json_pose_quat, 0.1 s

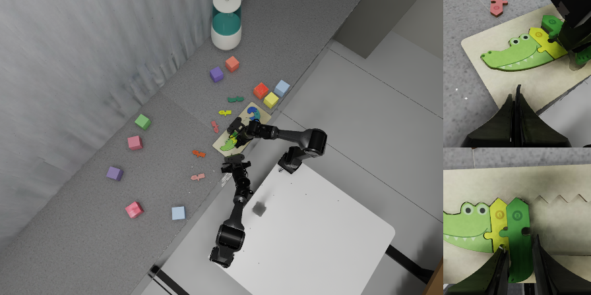R 264 -218 31, 27 -1 -96, -5 -100 -1, 23. L 237 -109 17, 63 -45 -63, -61 -79 -5, 0. Camera 80 183 1365, 17 -22 -96, -79 -61 0
{"right": {"position": [0.264, -0.218, 0.031], "rotation": [0.001, 0.990, -0.025, 0.139], "gripper": 0.023}, "left": {"position": [0.237, -0.109, 0.017], "rotation": [0.118, 0.851, -0.302, 0.414], "gripper": 0.000}}

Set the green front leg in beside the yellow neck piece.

{"right": {"position": [0.267, -0.219, 0.028], "rotation": [0.014, 0.985, -0.040, 0.165], "gripper": 0.013}, "left": {"position": [0.237, -0.107, 0.015], "rotation": [0.113, 0.853, -0.300, 0.411]}}
